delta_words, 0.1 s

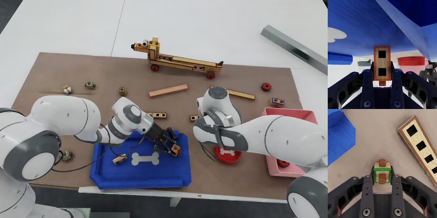R 211 954 434, 0 100 -1, 55 0 84, 32. L 71 930 332, 75 49 -44, 51 -1 86, 32. Camera 975, 2 86 51, 100 -2 0

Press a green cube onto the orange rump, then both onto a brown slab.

R left 1 up 28 near 2 tipaway 0 close 31 L left 1 down 2 near 3 tipleft 1 close 32
